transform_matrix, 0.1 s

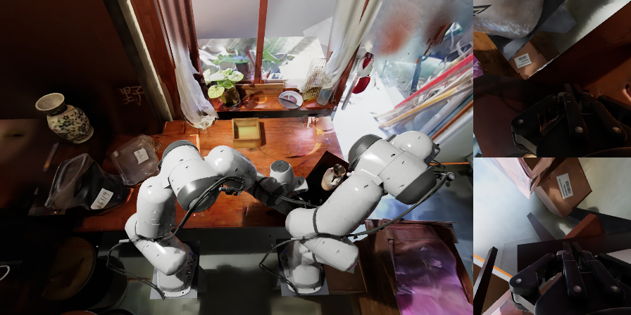R 258 -678 89, -21 24 -95, -74 60 32, 11. L 202 -262 76, -15 -29 -95, 60 73 -32, 10. Camera -198 0 1203, 52 0 -85, -2 -100 -1
right matrix: -0.642 -0.737 -0.211 0.258 -0.765 0.597 0.244 -0.678 -0.054 0.318 -0.946 0.089; gripper: 0.011
left matrix: -0.782 0.604 -0.154 0.202 0.620 0.730 -0.287 -0.262 -0.061 -0.320 -0.945 0.076; gripper: 0.010

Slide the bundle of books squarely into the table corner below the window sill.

right matrix: -0.642 -0.734 -0.222 0.262 -0.765 0.598 0.238 -0.681 -0.042 0.323 -0.946 0.065; gripper: 0.010
left matrix: -0.785 0.602 -0.146 0.209 0.616 0.736 -0.281 -0.268 -0.062 -0.310 -0.949 0.063
